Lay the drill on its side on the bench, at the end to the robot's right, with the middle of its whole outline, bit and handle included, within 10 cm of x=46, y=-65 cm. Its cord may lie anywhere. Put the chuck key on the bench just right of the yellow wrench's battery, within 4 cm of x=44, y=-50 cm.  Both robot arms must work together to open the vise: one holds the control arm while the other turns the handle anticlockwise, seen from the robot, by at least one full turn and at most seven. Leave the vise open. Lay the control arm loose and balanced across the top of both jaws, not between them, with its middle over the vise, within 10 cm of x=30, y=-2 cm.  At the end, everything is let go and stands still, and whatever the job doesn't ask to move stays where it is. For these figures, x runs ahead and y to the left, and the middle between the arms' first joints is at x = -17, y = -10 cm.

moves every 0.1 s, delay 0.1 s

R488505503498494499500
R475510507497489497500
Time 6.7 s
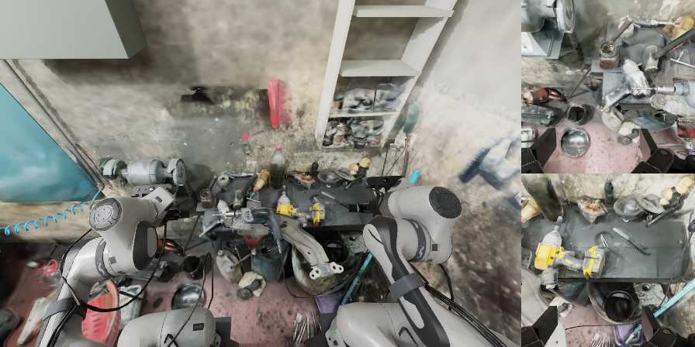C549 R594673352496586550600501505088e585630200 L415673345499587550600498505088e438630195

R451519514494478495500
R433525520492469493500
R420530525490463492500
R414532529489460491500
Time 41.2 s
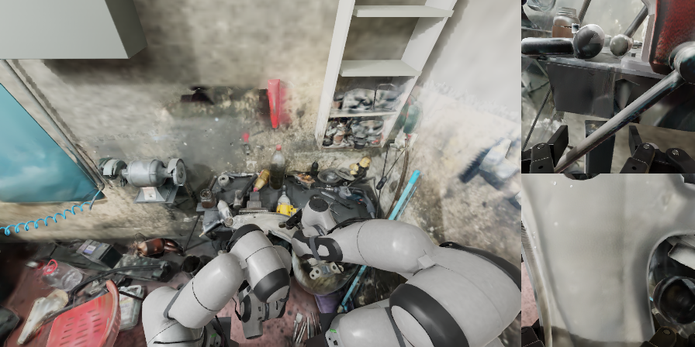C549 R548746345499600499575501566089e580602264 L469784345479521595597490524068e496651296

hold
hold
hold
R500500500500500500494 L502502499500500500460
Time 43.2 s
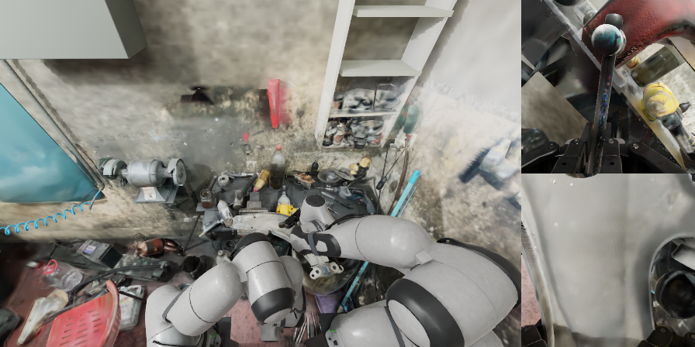C549 R548746344502600493575503566085e580602266 L504775345499516599556418513016e498644285

R492471544507501502500 L486444502508494435490
R492471544508501502500 L481449502507494435490
R491471544508501502500 L478454502506494435490
R491471544508501502500 L475460501505494435490
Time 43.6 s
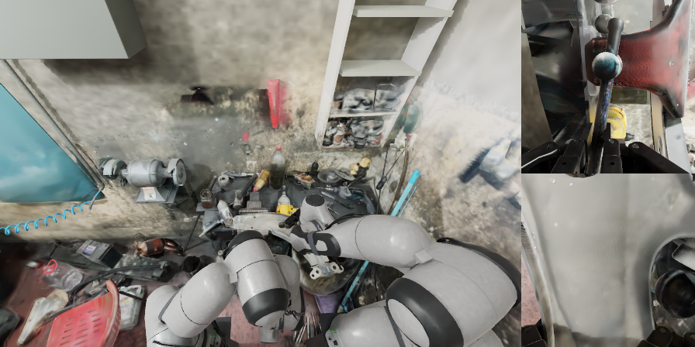C549 R548746344502600492575503567085e580602266 L504761345501506600496400506016e494637284

R491471544508501502500 L473463501505494435490
R491471544508501503500 L472467500504495434490
R491471544508501503500 L471469500505495434490
R491471544508501503500 L470471499505496435490
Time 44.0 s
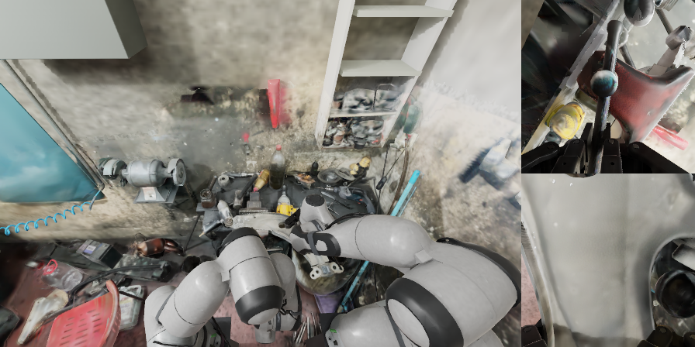C549 R548746344502600492575503567085e580602266 L497752346497499600437422497016e491633284

R491471544508501503500 L469472498506497436490e488485498
R491471544508501503500 L466476498507497436490e489488499
R491471544508501503500 L464478498508497437490
R491471544508501503500 L461485498508497438490
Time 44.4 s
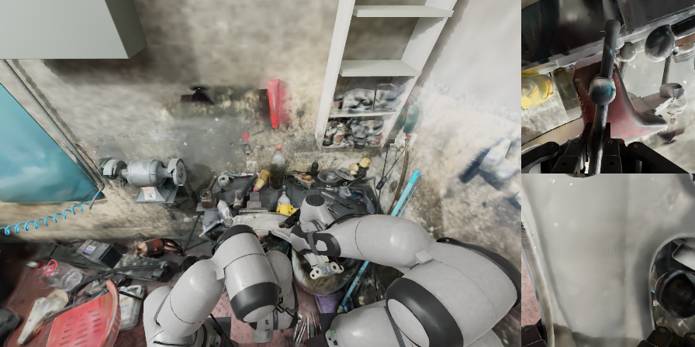C549 R548746344502600492574503567085e580602266 L489748346490497599403476490015e488631285

R491471544508501503500 L459491498508496439490
R491471544508501503500 L459498498508496439490
R491471544508501503500 L459504498507495440490
R491471544508502503500 L461513498507495440490
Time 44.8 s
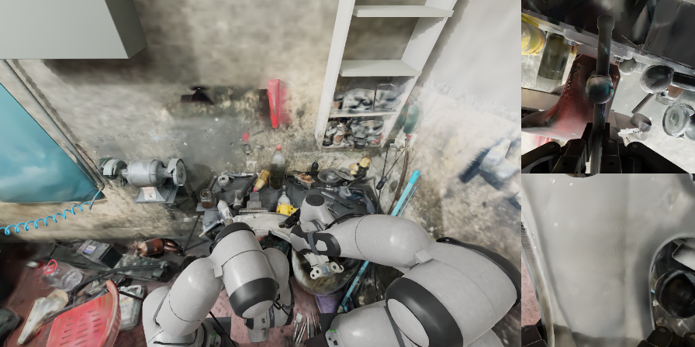C549 R548746344502600492574503567085e580602266 L479748345484498599409539486014e487631287

R491471544508502503500 L463521498506495440490
R491471544508502503500 L466528498506494440490
R491471544508502503500 L468533498505494441490
R491471543508502503500 L471540497505493441490
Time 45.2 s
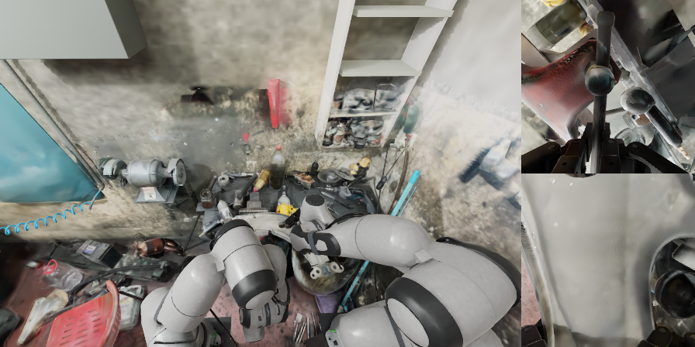C549 R548746344502600492574503567085e580602266 L471752345479501598449585488014e487634291

R491471543508502503500 L475546497504493440490
R490471543508502503500 L483553497503493440490
R490471543508502503500 L490557497503493439490
R490471543508502503500 L500561496502493439490
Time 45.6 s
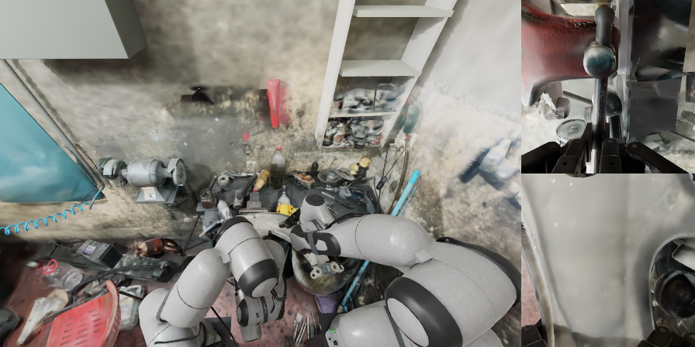C549 R549746345502600493574503567085e580602266 L464762344475507596508600494014e488640297

R490472542508502503500 L508563496502494439490e509540524
R490472542508502503500 L515556496501495447490e508537520
R490472542508502503500 L519549496501496455490
R490472542508502503500 L519538497500498466490
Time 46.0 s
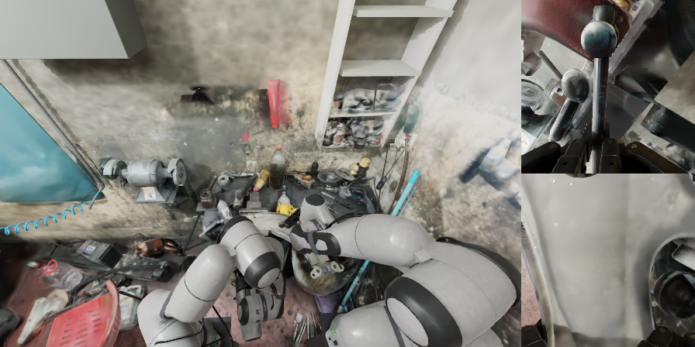C549 R549746345502600493574503567085e580602266 L465776344475516595560580502014e489647303

R490472542508502503500 L519529497500499474490
R490472542508502503500 L516520498500501484490
R490472542508502503500 L514514498499501490490e497511511
R490472542508502503500 L512510498499502494490e496508510
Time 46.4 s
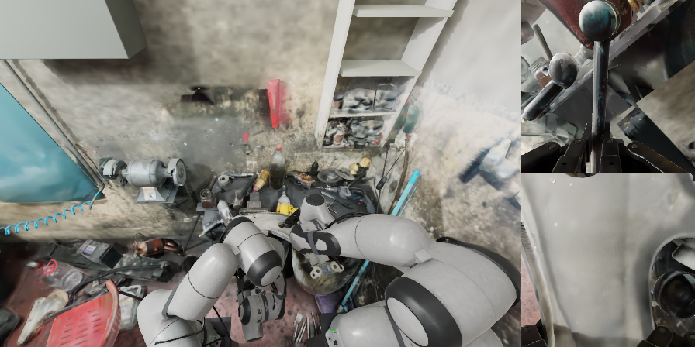C549 R549746345502600493574503567085e580602266 L468782343477520595576564505014e490652304

R490472542508502503500 L511508499499502496490
R490472542508502503500 L510507499499503497490
R490472542508502503500 L510507499500503497490
R490472542508502503500 L509506499500503498490
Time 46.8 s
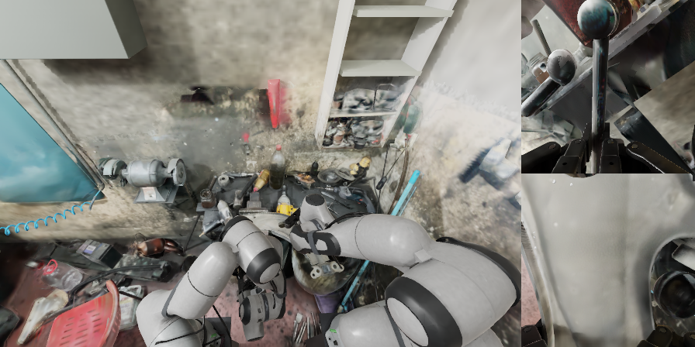C549 R549746345502600493574503567085e580602266 L468783343477521595579561506014e489652306

R490472542508502503500 L508505499
R490472542508502503500 L506504499
R490472542508502503500 L505503499
R490472542508502503500 L503502499
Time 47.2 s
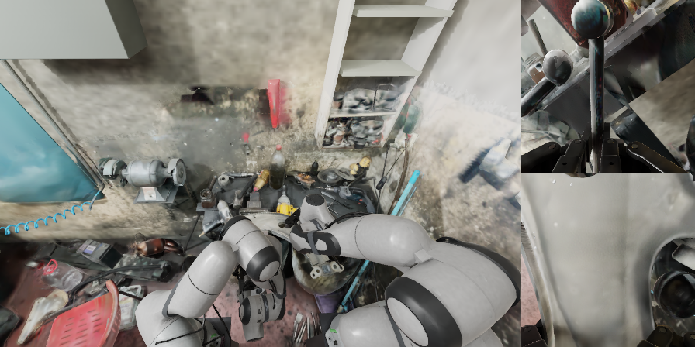C549 R549746345502600493574503567085e580602266 L470784343479521595580560505014e489653307

R490472542508502503500 L503502499
R490472542508502503500 L503502499
R490472542508502503500 L503502499500501500540
R490472542508502503500 L503502499500501500540
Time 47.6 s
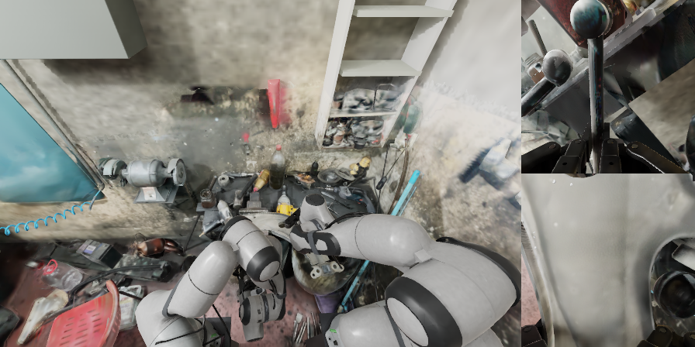C549 R549746345502600493574503567085e580602266 L470784343479521595580560505014e489654307

R490472542508502503500 L503500494499502506540
R490472542508502503500 L500497490498502513540e500501501
R490472542508502503500 L498493486497505526537e503498495
R490472542508502503500 L496489483496506536528
